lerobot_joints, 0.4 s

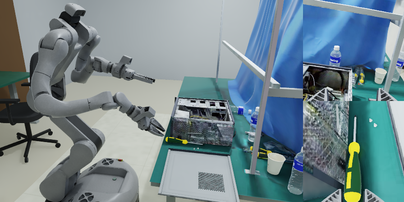R joints -59 -38 -19 -120 85 -31 -38, 521 -87 78, 65 35 -67, -3 -87 -49, 24. L joints 80 8 49 -156 1 44 44, 442 7 355, 97 -8 -25, -4 -99 16, 58. Base. Camera 662 -1264 703, -16 93 -34, 99 17 0
{"right_j1.pos": -58.6, "right_j2.pos": -38.1, "right_j3.pos": -19.4, "right_j4.pos": -119.6, "right_j5.pos": 84.7, "right_j6.pos": -30.5, "right_j7.pos": -37.8, "right_grip.pos": 20, "left_j1.pos": 79.6, "left_j2.pos": 7.9, "left_j3.pos": 49.0, "left_j4.pos": -155.7, "left_j5.pos": 1.0, "left_j6.pos": 44.0, "left_j7.pos": 43.6, "left_grip.pos": 48, "forward.pos": 0.0, "left.pos": 0.0, "turn_left.pos": 0.0}

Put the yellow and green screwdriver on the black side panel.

{"right_j1.pos": -54.1, "right_j2.pos": -35.8, "right_j3.pos": -21.9, "right_j4.pos": -115.7, "right_j5.pos": 83.5, "right_j6.pos": -31.2, "right_j7.pos": -38.7, "right_grip.pos": 20, "left_j1.pos": 79.6, "left_j2.pos": 7.9, "left_j3.pos": 49.0, "left_j4.pos": -155.7, "left_j5.pos": 1.0, "left_j6.pos": 44.0, "left_j7.pos": 43.7, "left_grip.pos": 50, "forward.pos": 0.0, "left.pos": 0.0, "turn_left.pos": 0.0}
